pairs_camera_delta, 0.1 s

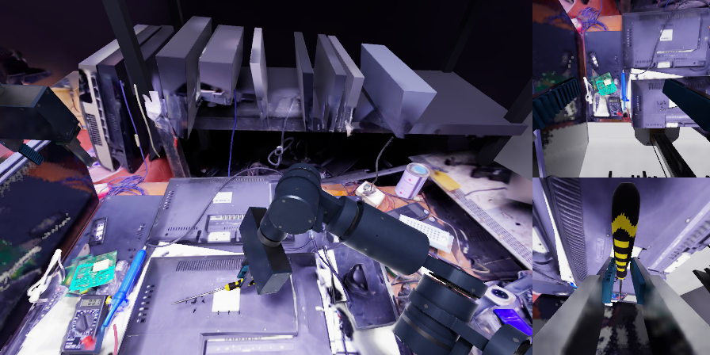R -53 237 590, -37 75 54, 30 65 -70, 17. L -393 -36 488, -1 50 87, 100 3 0, 91. Base. Camera 719, -1 -73 -68

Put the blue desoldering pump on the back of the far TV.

R: position x=+1 y=-11 z=-4 rotation rx=-0.1 ry=+0.0 rz=+0.0 grip=-10 | L: position x=+0 y=+0 z=+0 rotation rx=+0.0 ry=+0.0 rz=+0.0 | base forward=+0 left=+0 turn_left=+0.0
